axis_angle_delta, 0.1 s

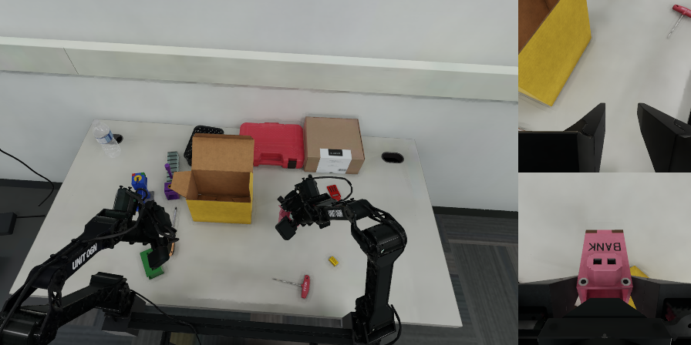R 341 -129 140, 29 35 -89, -76 65 1, 52. L 199 229 237, 29 -57 -77, -89 -45 0, 24. Camera -138 -41 1136, 55 3 -84, 9 -100 2

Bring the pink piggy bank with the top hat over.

right position: -1.1 3.2 -0.4; rotation: 0.03 -0.14 0.99 7.0; gripper: 1.0
left position: 0.0 0.0 0.0; rotation: 0.22 -0.93 -0.30 0.1; gripper: 2.5
